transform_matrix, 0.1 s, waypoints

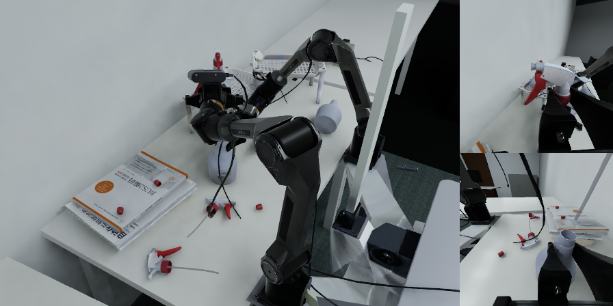R 339 -3 125, 6 96 -28, 100 -5 5, 33. L 349 13 313, 49 -86 -10, -87 -49 0, 30. Camera -174 795 834, 41 -67 -62, -85 -52 0
right matrix: -0.029 0.998 0.063 0.339 0.281 -0.052 0.958 -0.003 0.959 0.046 -0.279 0.125; gripper: 0.033
left matrix: 0.050 -0.869 0.492 0.349 -0.090 -0.495 -0.864 0.013 0.995 -0.001 -0.103 0.313; gripper: 0.030

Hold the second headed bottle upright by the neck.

right matrix: -0.037 0.997 0.075 0.341 0.302 -0.060 0.951 -0.003 0.953 0.058 -0.298 0.122; gripper: 0.000
left matrix: 0.052 -0.871 0.489 0.349 -0.082 -0.492 -0.867 0.013 0.995 0.005 -0.097 0.311; gripper: 0.027
